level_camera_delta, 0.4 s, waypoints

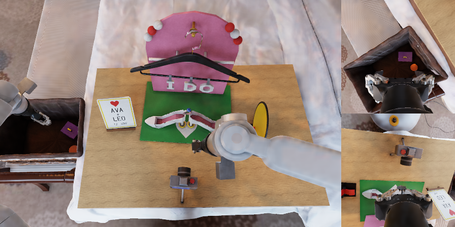R 68 803 230, -23 95 21, -97 -22 -7, 0. L -573 922 402, -13 98 17, 86 19 -48, 101. Camera 1077, -2 91 41, 100 2 0

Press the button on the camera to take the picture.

R495493466492495491500 L500500500500500500501
